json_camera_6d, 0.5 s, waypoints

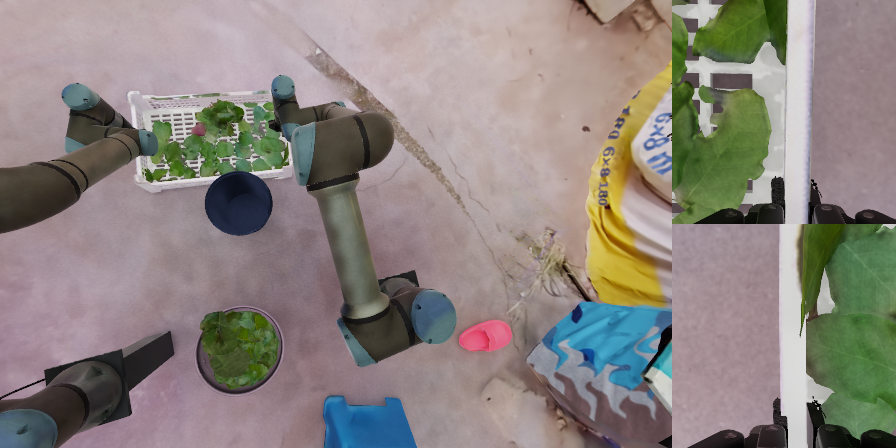R -215 -391 1172, -17 13 98, -97 14 -18, 14. L -762 -311 1064, -17 13 98, -97 15 -19, 14. Camera 1195, 17 -13 -98
{"right": {"position": [-0.215, -0.391, 1.172], "rotation": [0.159, 0.982, -0.105, -0.973, 0.138, -0.184], "gripper": 0.014}, "left": {"position": [-0.762, -0.311, 1.064], "rotation": [0.167, 0.981, -0.102, -0.971, 0.146, -0.190], "gripper": 0.014}}

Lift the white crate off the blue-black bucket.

{"right": {"position": [-0.214, -0.390, 1.164], "rotation": [0.164, 0.980, -0.109, -0.972, 0.142, -0.186], "gripper": 0.047}, "left": {"position": [-0.762, -0.312, 1.054], "rotation": [0.169, 0.979, -0.110, -0.971, 0.146, -0.192], "gripper": 0.047}}
